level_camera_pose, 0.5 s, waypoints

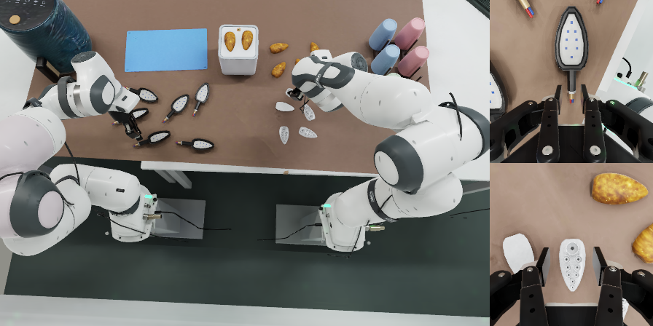R 192 1099 572, -40 88 24, 51 0 86, 49. L -383 1092 381, 17 92 -34, 33 -38 -87, 28. Camera 1145, 0 97 24, 100 0 0
R548775393460588524551500586049 L404773345517592466533462413028

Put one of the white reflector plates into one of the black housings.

R548782394460588524551500586050 L406781343518593467532463413028
